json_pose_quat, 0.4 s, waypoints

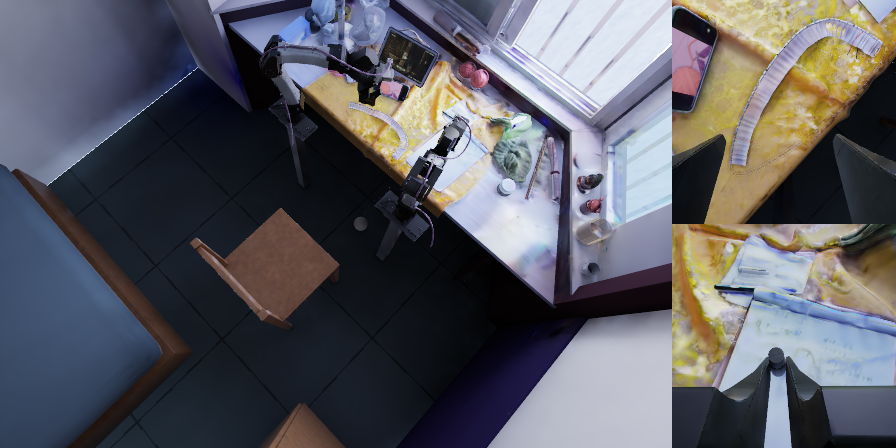R 374 -251 110, 92 18 -36, 20 -98 0, 12. L 222 73 223, 45 -52 -73, -76 -65 0, 86. Camera -580 -503 1650, 21 20 -96, 70 -71 0
{"right": {"position": [0.374, -0.251, 0.110], "rotation": [0.058, -0.820, -0.080, -0.564], "gripper": 0.012}, "left": {"position": [0.222, 0.073, 0.223], "rotation": [0.156, 0.844, -0.387, 0.336], "gripper": 0.086}}

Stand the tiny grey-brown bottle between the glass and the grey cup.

{"right": {"position": [0.351, -0.407, 0.130], "rotation": [-0.027, -0.824, 0.045, -0.564], "gripper": 0.000}, "left": {"rotation": [0.156, 0.845, -0.387, 0.335], "gripper": 0.087}}
